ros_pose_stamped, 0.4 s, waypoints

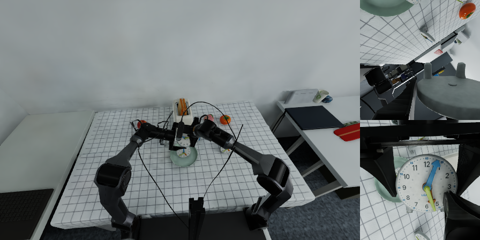R 352 -13 260, 56 21 -80, 82 -23 52, 0. L 338 12 232, 6 -88 -47, 82 -22 52, 92. Camera -112 53 874, 67 -2 -74, -6 -100 -2
right_pose: {position: {x: 0.3520, y: -0.0132, z: 0.2600}, orientation: {x: 0.725, y: 0.612, z: 0.297, w: 0.106}}
right_gripper: {position: 0.0000}
left_pose: {position: {x: 0.3377, y: 0.0122, z: 0.2316}, orientation: {x: 0.751, y: 0.412, z: -0.220, w: 0.467}}
left_gripper: {position: 0.0921}

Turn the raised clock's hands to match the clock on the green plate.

right_pose: {position: {x: 0.3306, y: -0.0269, z: 0.2441}, orientation: {x: 0.728, y: 0.611, z: 0.293, w: 0.108}}
left_pose: {position: {x: 0.3374, y: 0.0130, z: 0.2302}, orientation: {x: 0.750, y: 0.412, z: -0.224, w: 0.466}}
left_gripper: {position: 0.0780}
